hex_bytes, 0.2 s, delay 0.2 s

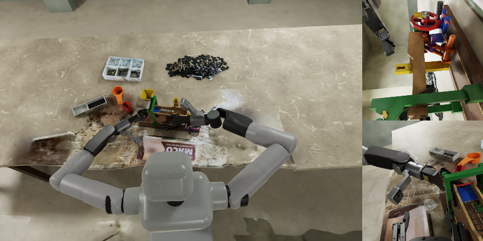R -88 975 522, -93 34 11, 20 25 95, 63. L -193 1039 635, 79 5 61, -6 100 0, 2. Camera 1145, -1 88 48, 100 1 0

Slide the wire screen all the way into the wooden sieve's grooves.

80080080080080080018D8207F881E800800800FFF
